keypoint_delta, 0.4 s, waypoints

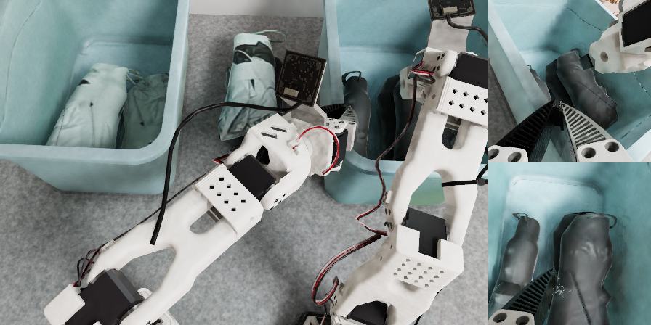R 225 410 280, 17 85 50, 98 -19 -1, 84. L 121 371 214, 67 39 63, 74 -40 -54, 0. Camera 563, 1 92 40, 100 -1 0

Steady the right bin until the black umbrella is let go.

R486482469503479536511493500 L498452509498524487476542488
